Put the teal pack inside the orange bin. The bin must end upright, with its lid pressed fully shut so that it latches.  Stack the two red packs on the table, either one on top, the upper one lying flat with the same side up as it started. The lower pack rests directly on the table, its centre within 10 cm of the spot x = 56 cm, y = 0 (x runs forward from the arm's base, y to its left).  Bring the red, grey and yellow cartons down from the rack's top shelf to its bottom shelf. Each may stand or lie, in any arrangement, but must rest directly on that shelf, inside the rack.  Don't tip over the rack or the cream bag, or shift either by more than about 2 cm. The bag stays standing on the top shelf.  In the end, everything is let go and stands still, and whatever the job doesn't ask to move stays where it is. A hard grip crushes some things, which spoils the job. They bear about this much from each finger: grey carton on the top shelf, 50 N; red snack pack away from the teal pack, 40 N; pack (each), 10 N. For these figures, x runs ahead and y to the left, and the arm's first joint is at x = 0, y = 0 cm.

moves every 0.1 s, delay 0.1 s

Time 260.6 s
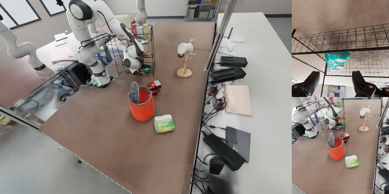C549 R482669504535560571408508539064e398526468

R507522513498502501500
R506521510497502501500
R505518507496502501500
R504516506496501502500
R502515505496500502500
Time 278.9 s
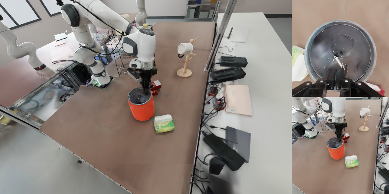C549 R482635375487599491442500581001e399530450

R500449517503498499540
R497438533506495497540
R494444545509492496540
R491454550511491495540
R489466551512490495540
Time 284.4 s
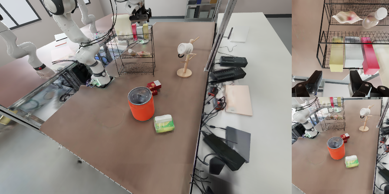C549 R487566507509572569401502512055e361517476

R507496513502501502500
R506496511502502502500
R506496508502502502500
R505496505502502503500
R504496503502502503500
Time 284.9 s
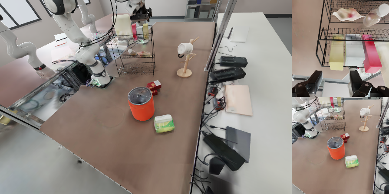C549 R487566509509572569401502511055e361517476

R504496503502502503500
R504496503502502502500
R504496503
R503496501
R503497500
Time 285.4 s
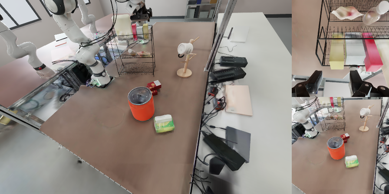C549 R488566510509571570401500513055e362517476

R502498499
hold
hold
hold
hold
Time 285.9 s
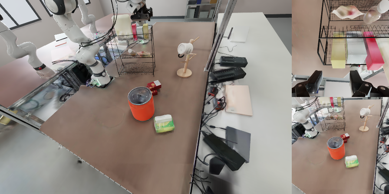C549 R489565510509571570401500513055e363517476

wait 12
R499506509
R499512518
R500513518
R502516520500502500500
R503517518
R503517516499503500500
R503514512499503500500
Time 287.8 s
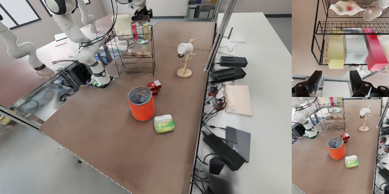C549 R488569517507570571401499511055e363517476

R503513508499503499500
R503513506500503499500
R502514504500503499500
R502512503
R502512503
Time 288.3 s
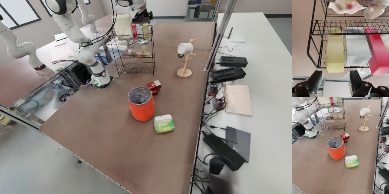C549 R489572519508570571401498513055e363517477

R502512503
R502513503
R501512502
R501509502
R502507501
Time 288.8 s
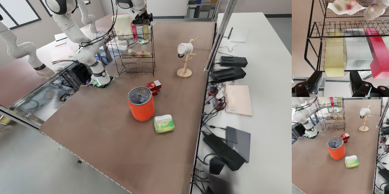C549 R489575520508570571401497514055e363517477

R502505501
R502505501
R502505501
R500504501
R499503500
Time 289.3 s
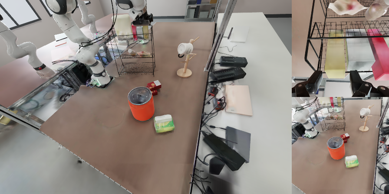C549 R489576520509570570401498514055e363517477

hold
R499499499499500499460
R499499499499500500460
R500499499500500500460
R500501499500500501460
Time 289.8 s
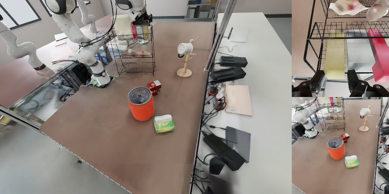C549 R489576521510571570401500514042e361517477

R500501498500500501461
R500501498500500501463
R500502498500500501463
R500502499500500501463
R500502499
R500501499
R500502499
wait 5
R500482500
R501463500
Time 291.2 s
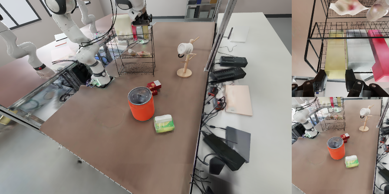C549 R489576520510571570401500514037e361517477

R502444499
R504430498
R502442483
R500458468
R499474458
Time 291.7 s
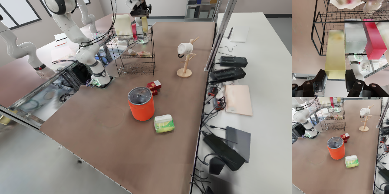C549 R488561520510570571401500514037e361517477

R498486453
R497492453
R496496454
R498495467500498498490
R494504472501498497490
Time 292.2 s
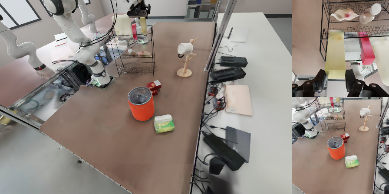C549 R486558501510570570401497516037e362517475

R490512475501497497490
R485521473502497497490
R487516480501497498490
R484521484502498498490
R482524487503498497490
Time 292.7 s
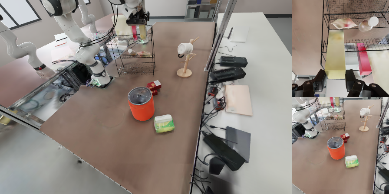C549 R484566491509568572401497515037e362517473

R479530487503498497490
R482522491503498496490
R482522491503499495490
R482523491503499495490
R481527489504500495490
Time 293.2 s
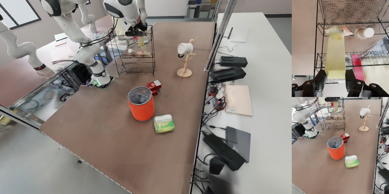C549 R478578486506565575401495512037e362517473

R487520491503501495490
R487522491503501494490
R487524490503501494490
R485528489504500494490
R489520492503501494490
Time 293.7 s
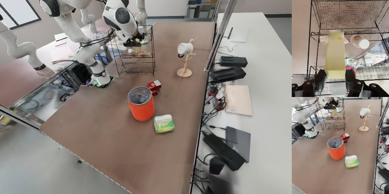C549 R471591481505562579401495511037e361517472

R490522491503501494490
R490525490503501495490
R489531487504500495490
R493524489503501495490
R493527489503501495490
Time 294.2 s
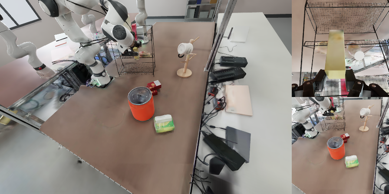C549 R464602477506557582401496510037e361517471

R493530490504500495490
R491535489504500496490
R495527491503500496490
R496530497504501496490
R497532503505501496490
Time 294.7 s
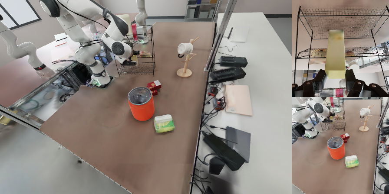C549 R458615474506553585401496509037e365517468

R496537508506502495490
R499529506505502496490
R502528512505502496490
R504528518505503496490
R505531525506503495490
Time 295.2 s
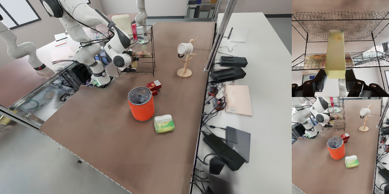C549 R455627477507546589401496510037e372518465

R505525521504502496490
R506526525503501497490
R507528528501501497490
R508529531500502497490
R508532534495501497490
